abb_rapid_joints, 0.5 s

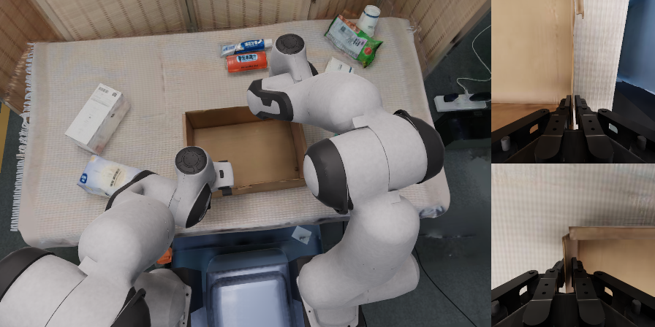R joints 5 19 3 -127 -2 145 52, 543 -162 86, 0 0 -100, -100 -6 0, 7. L joints -13 -14 -21 -171 -11 157 18, 273 91 87, 1 1 -100, -100 -6 -1, 5. Camera 9 -17 1184, 30 -2 -95, -9 -100 -1
T_ROB_R: MoveAbsJ [5.4,18.6,3.4,-127.3,-2.3,145.5,52.4], vmax, fine, tool0;
T_ROB_R: g_MoveTo 6.8;
T_ROB_L: MoveAbsJ [-13.2,-14.2,-21.3,-171.1,-11.2,157.4,18.5], vmax, fine, tool0;
T_ROB_L: g_MoveTo 5.2;

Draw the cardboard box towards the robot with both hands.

T_ROB_R: MoveAbsJ [5.3,15.3,3.4,-133.1,-1.5,148.2,53.3], vmax, fine, tool0;
T_ROB_R: g_MoveTo 0.0;
T_ROB_L: MoveAbsJ [-16.7,-16.8,-20.2,-174.3,-15.2,157.8,21.4], vmax, fine, tool0;
T_ROB_L: g_MoveTo 0.4;
